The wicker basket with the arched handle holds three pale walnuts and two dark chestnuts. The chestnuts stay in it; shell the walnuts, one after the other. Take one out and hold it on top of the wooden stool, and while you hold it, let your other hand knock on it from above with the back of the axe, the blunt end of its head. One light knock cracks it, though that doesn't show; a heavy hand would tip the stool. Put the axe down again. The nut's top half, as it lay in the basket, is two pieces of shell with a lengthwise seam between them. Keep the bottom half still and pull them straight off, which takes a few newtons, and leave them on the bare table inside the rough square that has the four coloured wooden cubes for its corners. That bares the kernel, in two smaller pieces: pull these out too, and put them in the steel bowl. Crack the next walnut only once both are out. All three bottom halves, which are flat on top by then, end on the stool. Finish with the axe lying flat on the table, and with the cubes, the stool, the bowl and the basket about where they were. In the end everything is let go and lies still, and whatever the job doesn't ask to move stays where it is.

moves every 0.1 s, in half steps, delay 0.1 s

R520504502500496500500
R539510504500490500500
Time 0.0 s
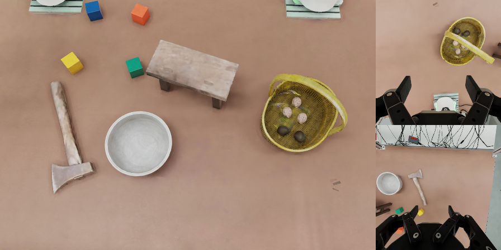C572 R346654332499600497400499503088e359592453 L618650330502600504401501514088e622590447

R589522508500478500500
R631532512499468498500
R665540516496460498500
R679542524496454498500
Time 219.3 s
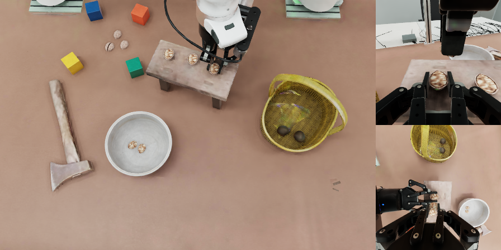C572 R512695364501600500465501406026e411625430 L514709361466528410406500535032e629615406

R498498504 L504506499
L504506499
L504506499
L504506499
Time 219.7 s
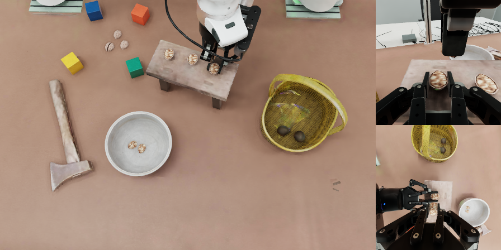C572 R512694365500600501465501406026e412625430 L514709361466528410406500535032e629615406

L504506499
R488500489 L503498500
R480498478 L503490500500500500490
R457498450501498502490 L503490500
R435498426503496503490 L503490500
R413506398506496501490 L503490500500500500523
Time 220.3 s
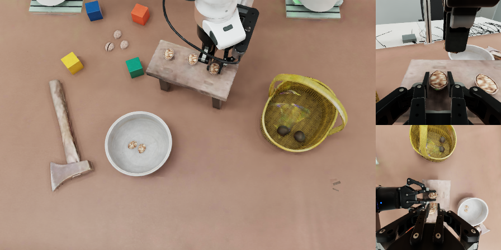C572 R509694362499600501465500406026e411625429 L514709361466528410406500535032e629615406

R403518383506498498490 L503490500500500500523
R401540377505502491490 L503494500500500500523
R405558379506504485490 L504500499502500499515
R412576386503506482490 L505492503e516502500
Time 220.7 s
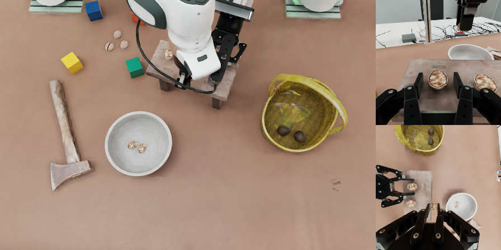C572 R493696345499600502466501406026e406627423 L514709361466528410406500535054e629615406

R413592393502506483490 L508484509e518498503
R413604406500504490490 L513472523
R415612414498504494490 L519462533
R423618424497500500490 L535452546
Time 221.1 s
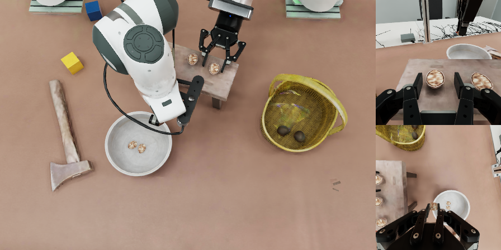C572 R479709326504600502464504407026e399630416 L513708363465529411407500536055e630615406

R428624427497498503490 L547446555
R440628438497498505490 L564438556503496495500
R452630444495498504490 L578430555508496494500
R470630457494498502490 L595418547515496490500
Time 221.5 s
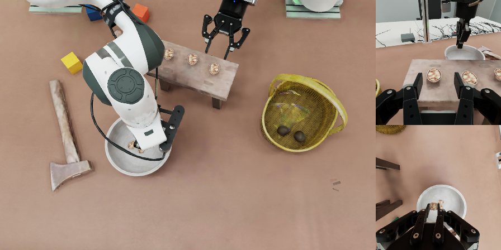C572 R467728317501600503464503407026e397637411 L516701371465531412407499536055e638613410

R485630466493498501490 L608412541524498488500
R494618474493498501490 L607418534528498487500
R498608478 L602424531530500489500e683568570
R501582482 L581448530525502493500e639562557
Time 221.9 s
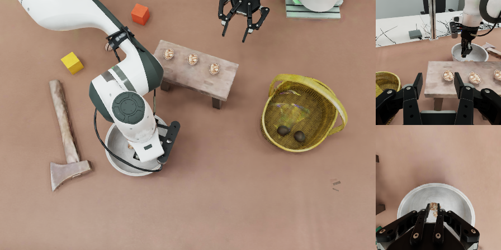C572 R464747314500600503464503407026e398646407 L528687375469541414406501534055e659615418

R501562482 L562468532519502495500
R502538483494500499490 L538496531511502494500
R502522483494500499490 L519514533508502494500
R502510483494500499490 L508524532504502492500
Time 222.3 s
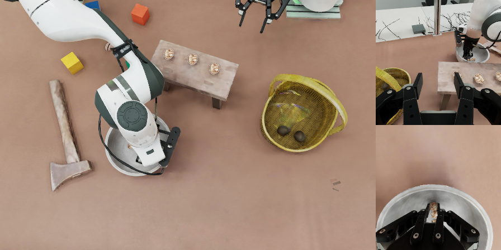C572 R464757314500600503464503407026e399652406 L537678376469548418406497534055e675624424

R502504483494500499490 L506524526502502490500
R500502484494500499490 L506522523501502492500
R500502487 L506522523501500492500
R498504488 L505518519501500494500
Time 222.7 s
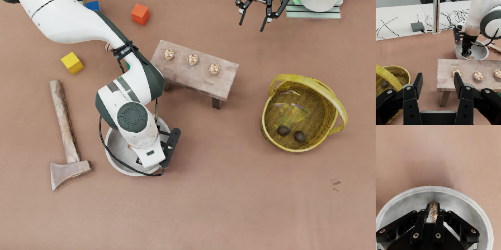C572 R464758314500600503464503407026e399653406 L537679377468549419407498535055e676625423

R498504488 L505512509
R500504490 L506508501
R499504493 L505504493
R499502496 L505502491
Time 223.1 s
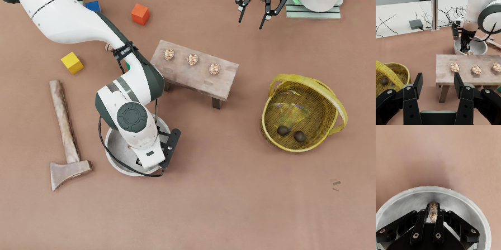C572 R464758312500600501464501407026e399653406 L537681380468550420407499537055e676625424

L504500492
L502498493
L499498496
L497498497
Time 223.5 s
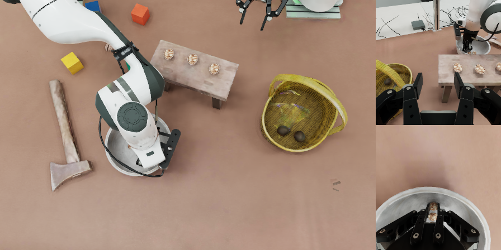C572 R464758312500600500464500407026e399654406 L538682379470550419407501536055e675623425

L496498498
L497498500
L497498500
hold
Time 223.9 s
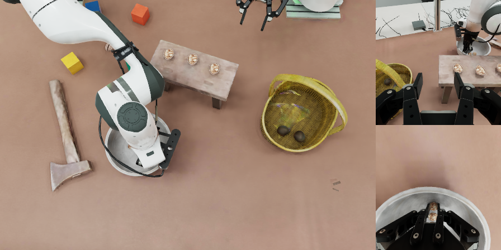C572 R464758312500600500464500407026e399654406 L538681379470550419406500535055e675623425

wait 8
R500498503500500500521
R500498503500500500521
R500498503500500500521
R500498503500500500511
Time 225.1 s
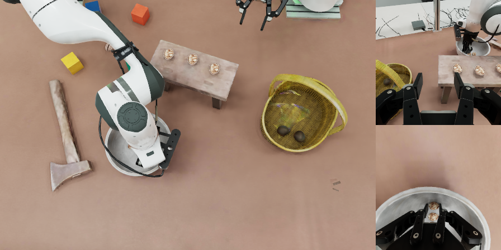C572 R464758312500600500464500407041e399654406 L538681379469550419406500535055e675623425

hold
hold
hold
hold
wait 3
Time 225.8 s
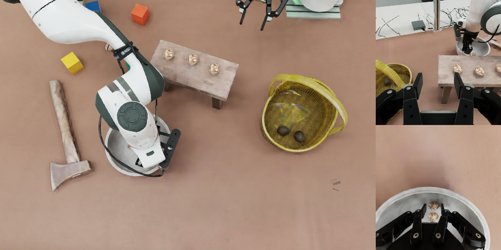C572 R464758312500600500464500407047e399653406 L538681379469550419406500535055e675623425

hold
hold
R499490498
R499480498
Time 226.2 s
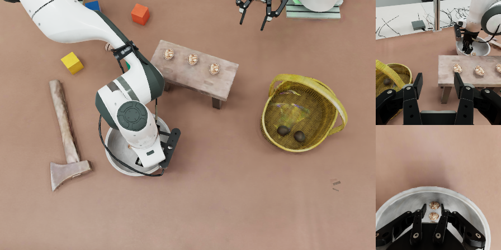C572 R464758312500600500465500406047e399653406 L538681379469550419406500535055e675623425

R499452498
R498428501
R494396505
R487376513
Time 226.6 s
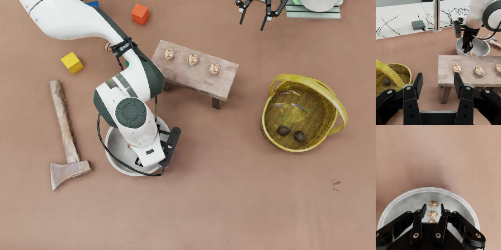C572 R465752311501600498465499406047e398649407 L538681379469550419406500535055e675623425

R469364525
R452364536506500501500
R425368553507500499500
R405374567510500500500
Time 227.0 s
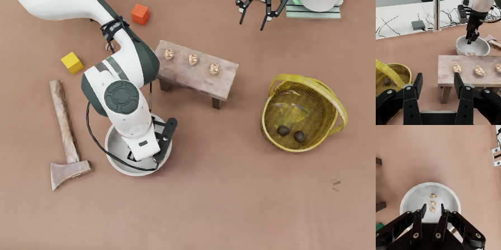C572 R461732311500600496465496407047e395637410 L538681379469550419406500535055e675623425

R392378580510500500500
R386378588510500497500
R397390586509498495500
R408400580509498495500
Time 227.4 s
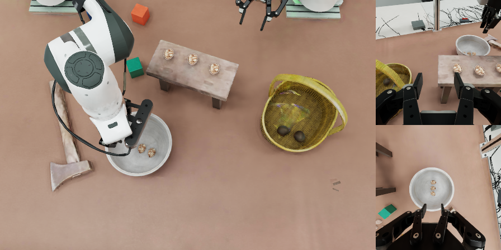C572 R445714317498600497464496407047e386618418 L538681379469550419406500535055e675623425

R435426566509498495500
R458446552508498494500
R484472534508498494500
R502488522508498494500
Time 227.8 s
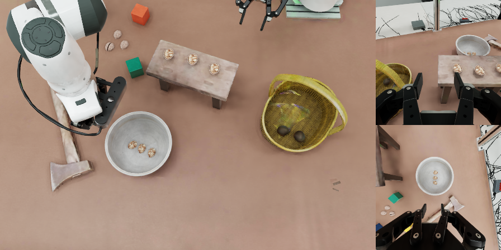C572 R433702325497600497464496407047e379606429 L538681379469550419406500535055e675623425

R512496511507498492500
R517498505507498492500
R517496502507498492500
R517494499505498491500
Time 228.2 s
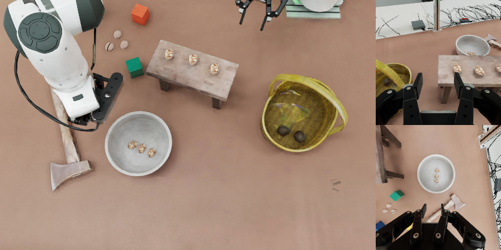C572 R432702327497600498464497407047e378605430 L538681379469550419406500535055e675623425

R514492499505498493500
R509492495
R508494494
R505496493
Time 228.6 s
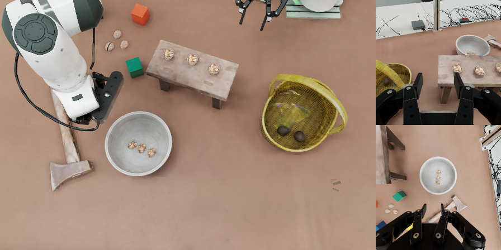C572 R433701328500600500465500406047e378605430 L538681379469550419406500535055e675623425

R505500493
R503504495
R503508495
R502508496
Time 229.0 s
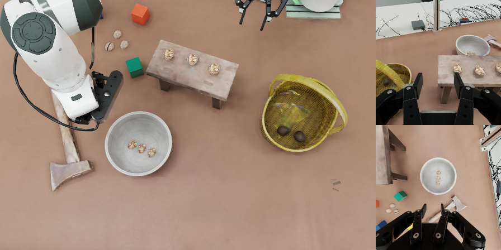C572 R434700327500600500465500406047e378605430 L538681379469550419406500535055e675623425

R502506496
R502502499
hold
R498496501
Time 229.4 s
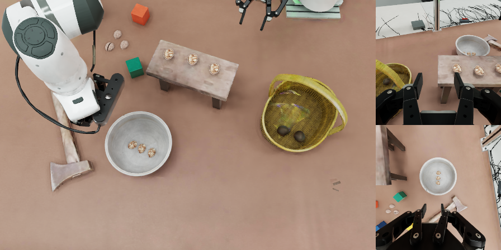C572 R434701327500600501465501406047e378606429 L538681379469550419406499535055e675623425

R498496501
R498496501
R497498503
R498498504
R498498504
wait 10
R496502501
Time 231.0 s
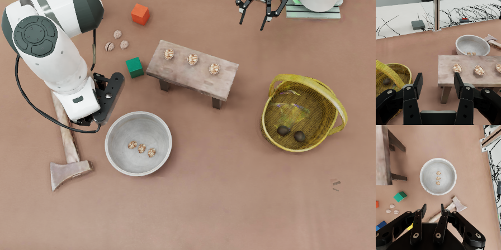C572 R434701327500600501465501406047e378606429 L538681379469550419406500535055e675623425

R496504501
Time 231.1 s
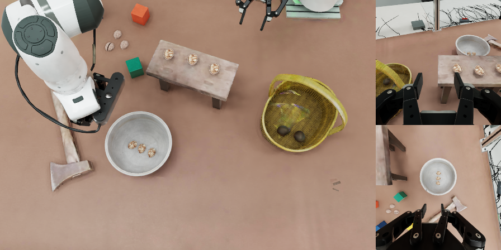C572 R434701327500600501465501406047e378606429 L538681379469550419406500535055e675623425

done
